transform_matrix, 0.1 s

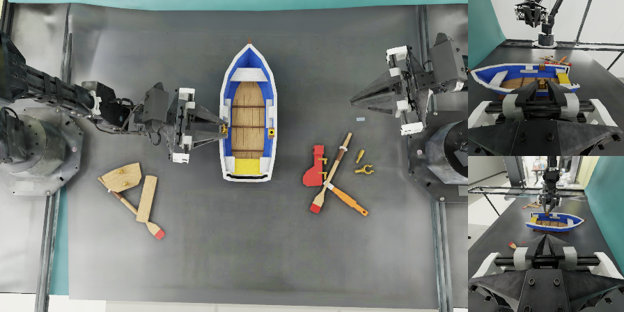R 72 -212 175, -13 93 -34, 99 14 2, 2. L 39 46 87, -5 -98 -19, -100 4 4, 19. Camera -149 -8 816, 18 3 -98, 2 -100 -3
right matrix: -0.062 0.990 -0.126 0.072 0.335 0.140 0.932 -0.212 0.940 0.015 -0.341 0.175; gripper: 0.002
left matrix: 0.031 -0.998 -0.046 0.039 -0.187 0.040 -0.982 0.046 0.982 0.039 -0.185 0.087; gripper: 0.019

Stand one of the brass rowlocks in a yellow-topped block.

right matrix: -0.063 0.990 -0.126 0.072 0.335 0.140 0.932 -0.212 0.940 0.016 -0.340 0.175; gripper: 0.003
left matrix: 0.031 -0.998 -0.047 0.040 -0.187 0.040 -0.981 0.045 0.982 0.039 -0.186 0.088; gripper: 0.031
